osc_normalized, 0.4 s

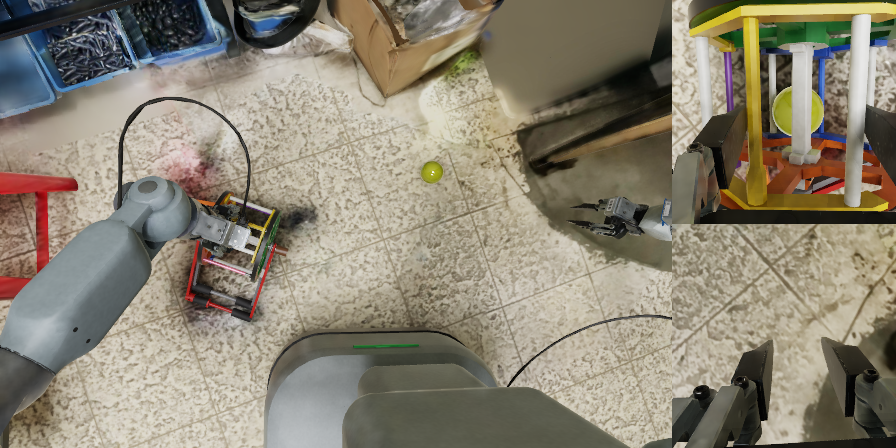R 354 -470 233, 14 40 -91, 94 -34 0, 33. L 310 351 226, -11 -25 -96, -94 34 2, 68. Camera 293 200 1105, 5 -9 -100, -1 -100 9

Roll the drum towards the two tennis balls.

[0.000, 0.000, 0.000, 0.000, 0.000, 0.000, 0.33, 0.072, -0.244, 0.128, -0.058, -0.088, -0.047, 0.48]
